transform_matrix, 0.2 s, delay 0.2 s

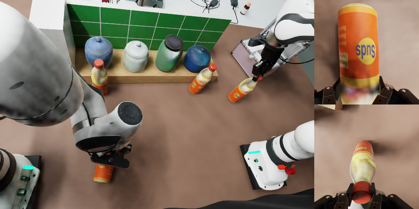R 342 -505 203, -32 -12 -94, 35 -94 0, 36. L 63 193 29, -4 14 -99, 25 96 13, 65. Camera -121 199 815, 44 -25 -86, -10 -97 23
right matrix: 0.880 0.348 -0.324 0.342 0.326 -0.938 -0.120 -0.505 -0.345 0.000 -0.938 0.203; gripper: 0.036
left matrix: -0.966 0.253 -0.041 0.063 0.246 0.959 0.140 0.193 0.075 0.125 -0.989 0.029; gripper: 0.065

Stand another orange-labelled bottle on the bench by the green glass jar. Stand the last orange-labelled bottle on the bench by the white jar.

right matrix: 0.880 0.347 -0.325 0.342 0.326 -0.938 -0.120 -0.505 -0.346 -0.001 -0.938 0.220; gripper: 0.000
left matrix: -0.966 0.254 -0.041 0.063 0.246 0.959 0.139 0.192 0.075 0.124 -0.989 0.050; gripper: 0.025
